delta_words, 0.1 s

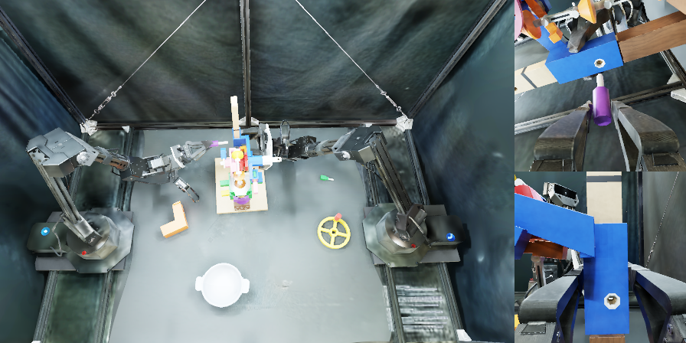R -49 862 508, -86 -51 -8, -9 -1 100, 40. L -135 883 509, 94 -7 32, -4 95 32, 17. Camera 1043, 1 90 43, 100 -2 0

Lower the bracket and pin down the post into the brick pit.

R right 1 down 6 tipaway 0 close 7 L right 9 down 3 near 3 cw 1 close 6
